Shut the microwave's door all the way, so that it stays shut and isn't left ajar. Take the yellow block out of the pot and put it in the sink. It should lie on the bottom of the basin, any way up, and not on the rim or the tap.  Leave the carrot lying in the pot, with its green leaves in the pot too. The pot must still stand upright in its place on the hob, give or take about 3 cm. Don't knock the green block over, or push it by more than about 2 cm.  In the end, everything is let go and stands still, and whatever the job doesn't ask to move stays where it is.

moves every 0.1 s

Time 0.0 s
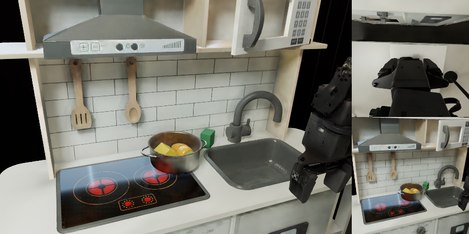C523 R547559328499599511408503461051

R501489514505502502500
R501479529510502503500
R502472540514504504500
R502469546515505504500
R502468547516505504500
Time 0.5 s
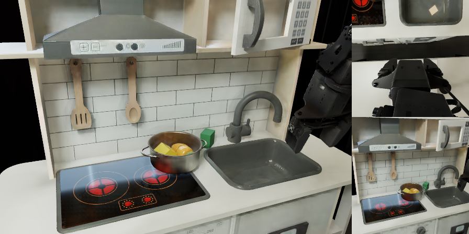C523 R548547343496595532405506469051

R502468548516504504500
R502468547515504505500
R502468548515504505500
R503469549515504504500
R502470549515504504500
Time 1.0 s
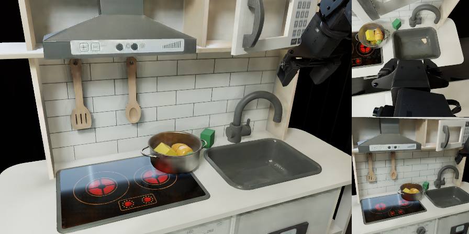C523 R549529366492581558403506478051

R499476545514504504500
R497483542512504504500
R492492539511503503500
R488498537510502503500
R485501533507500502500
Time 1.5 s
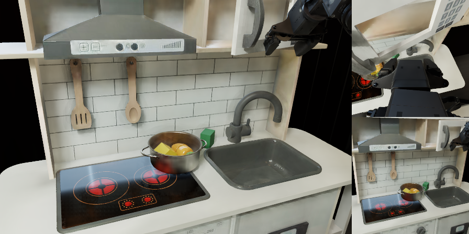C523 R547522385490567573401500487051

R485502531505500500500
R485502530503499500500
R485502529
R486503527
R487504525
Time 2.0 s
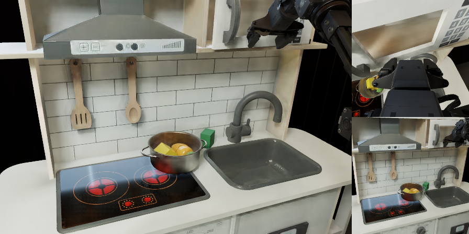C523 R542521398490563577401500488051

R489505521
R490505517
R492504510
R495503504
R498504493
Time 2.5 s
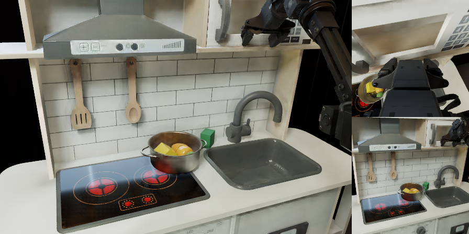C523 R541522403491564576401500488051

R503504483
R505500476
R508498475
R506495484503499499500
R502494494503499499500
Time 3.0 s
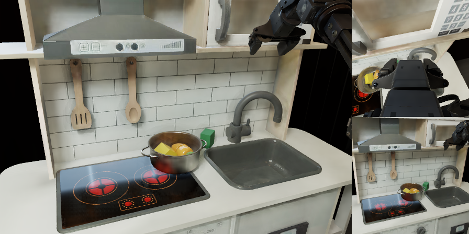C523 R543524395492566575401501488051

R498498500
R498500501
R498500501
R498499500
hold
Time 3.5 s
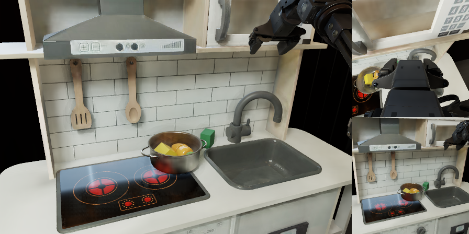C523 R543524395492565575401502488051

hold
hold
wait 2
R497509493496505505500
R493518485492511510500
R488520485490512511500
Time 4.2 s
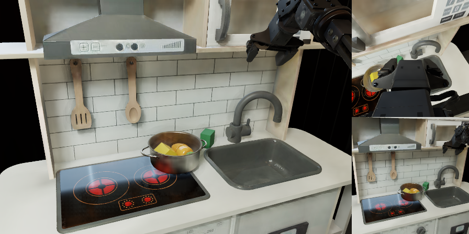C523 R541528392491570571401490497051

R483518488491511510500
R480520493490511510500
R476523497489511510500
R475524498489511510500
R474525499489511509500
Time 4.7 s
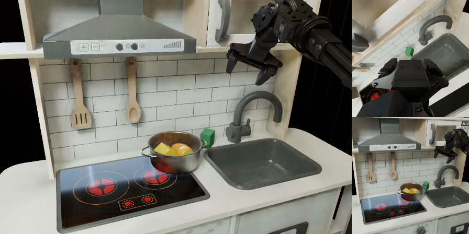C523 R532534390490576564406471520051

R474526500488511509500
R474526500488511510500
R475526500488511510500
R475526500488511510500
R474527499488511510500
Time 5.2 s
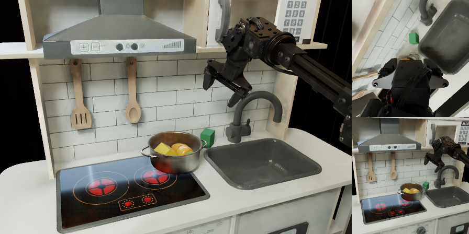C523 R520546391487585550422460548051

R474527499488511510500
R473527500488511510500
R473526501488511511500
R472528501489511511500
R472530501489511510500
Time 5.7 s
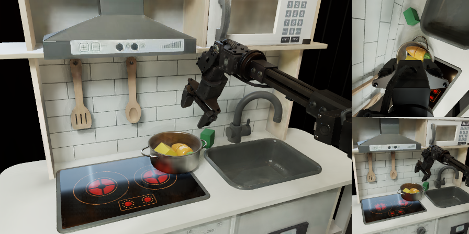C523 R508558393478590537445457571051

R473534502491508506500
R474537504495504503500
R479531503497501501500
R486524502
R492513501
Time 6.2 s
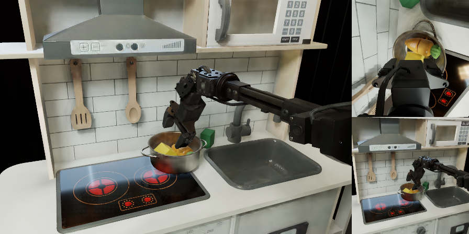C523 R499570395475591534451458576051

R497507500
R498502500
R498502500
R499502500
R499502500
hold
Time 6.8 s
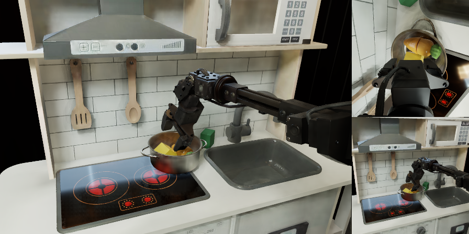C523 R498572395475591533451459577051

hold
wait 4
R499503500495500497500
R497505501490501494500
R497506502491501494500
R497507502491500494500
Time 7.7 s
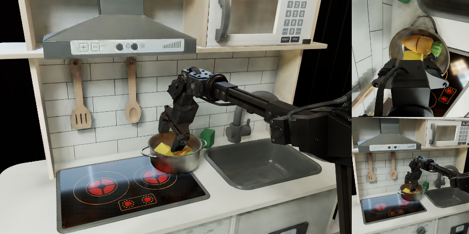C523 R497574395480595522450471581051

R497507501489500493500
R498507502491500495500
R498508502493500496500
R498508501493500495500
R498507501494501495500
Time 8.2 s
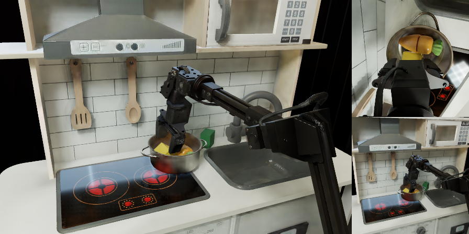C523 R495577396488599509448486584051

R499509500496500497500
R501508500
R501507500
R501505500
R501506501
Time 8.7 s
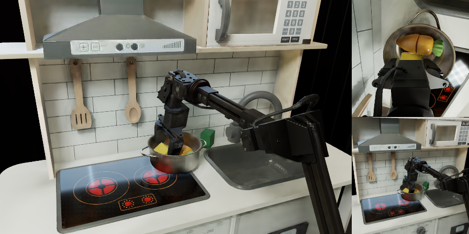C523 R495579396490599506448490585051

R501507501
R501509500
R501506500
R501502500
hold
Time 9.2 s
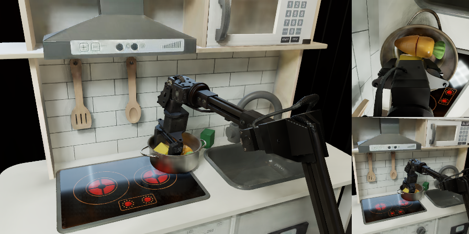C523 R495582396490599506448490585051

hold
hold
R501500501501500500474
R501500501501500500474
R501500500500500500484
R501500500500500500484
R500501501500500500484
R500501500
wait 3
R501488500506500504490
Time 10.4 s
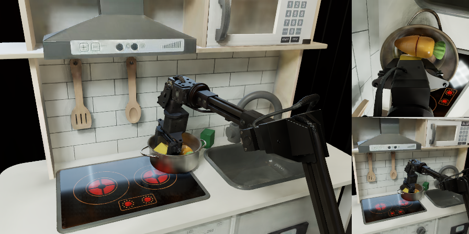C523 R495582396489599507449488585042

R501477500513500508490
R502468496515500510490
R503463493516500511490
R514460494510500506490
R526461495
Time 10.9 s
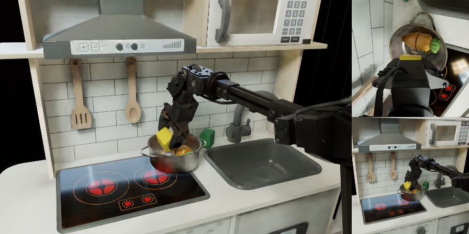C523 R498570393479594525450467580042

R543477500498500499490
R558490508496501499490
R566497510495503498490
R566500509495504498490
R563505508495503498490
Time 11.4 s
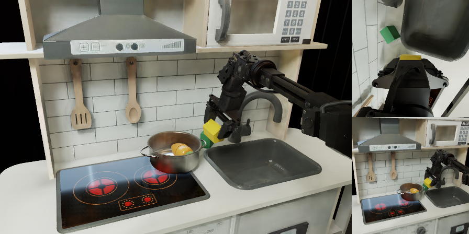C523 R525567397484597520448475581042

R562510508494502497490
R554524506494503497490
R543535505494503498490
R528545503494501498490
R518550502495501498490
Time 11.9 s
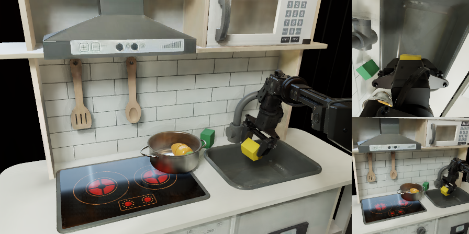C523 R546582400489599512448484584042

R511545500495501498490
R508539500495501498490
R506526501
R503517500
R502511501
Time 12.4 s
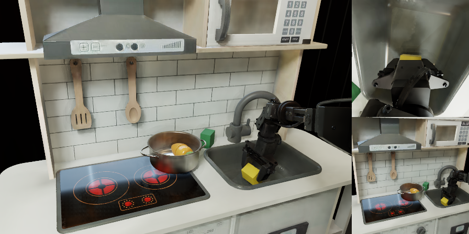C523 R548597400490599507449489585042

R501510501
R502507500
R502503500
hold
hold
hold
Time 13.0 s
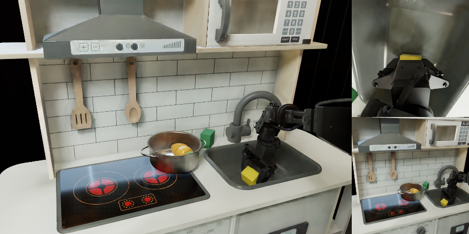C523 R548599400490599507448489585042

R501500500500500500514
R501500500500500501509
R501500500500500500507
hold
hold
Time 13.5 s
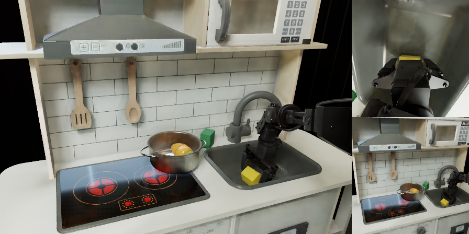C523 R549599400490599507448489585050

hold
R500485500
R502469499
R502457496
R504450494
R506447488
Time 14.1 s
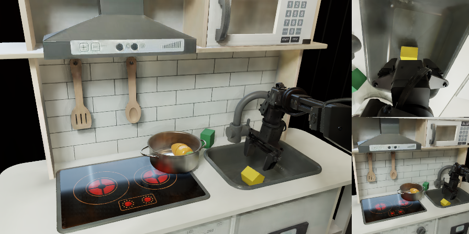C523 R549585397490599504447491584050

R508446483
R508456484
R506466487
R504480492
R502491497
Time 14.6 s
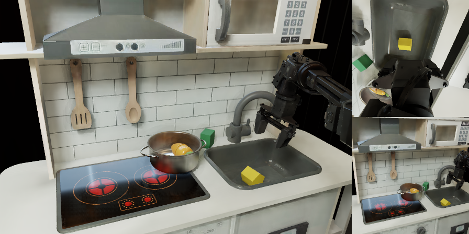C523 R551569392490599505447490584050

R502497498
R502497498
R502497498
R501497498
R501498499
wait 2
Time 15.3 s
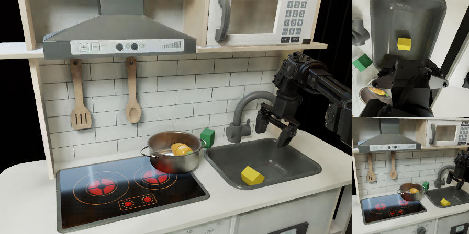C523 R551569392490599505447490584050

hold
hold
hold
hold
hold
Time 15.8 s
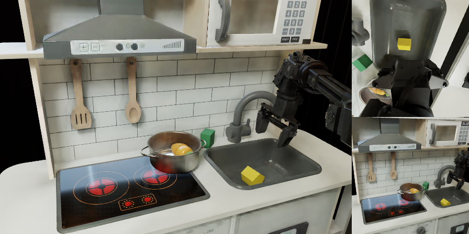C523 R551569392490599505447490584050

hold
hold
hold
hold
hold
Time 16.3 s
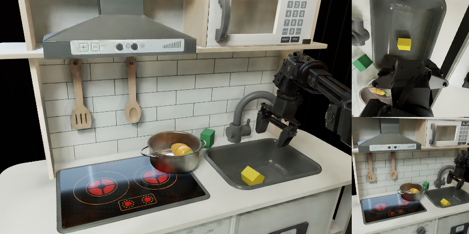C523 R551569392490599505447490584050

done
